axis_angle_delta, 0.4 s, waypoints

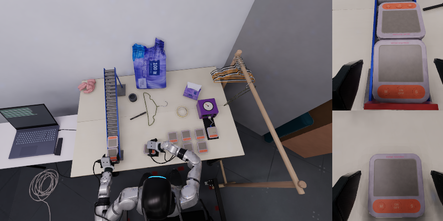R 278 99 44, 1 76 -65, 100 -2 0, 82. L 221 336 86, 90 13 -41, 14 -99 -1, 82. Camera 57 -45 1145, 42 3 -91, 4 -100 -2

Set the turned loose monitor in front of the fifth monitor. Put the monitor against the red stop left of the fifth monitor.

right position: 0.0 -0.1 -2.5; rotation: 0.07 -0.15 0.99 0.6; gripper: 8.3
left position: 0.7 -0.1 -2.3; rotation: 0.29 -0.51 -0.81 0.5; gripper: 8.3
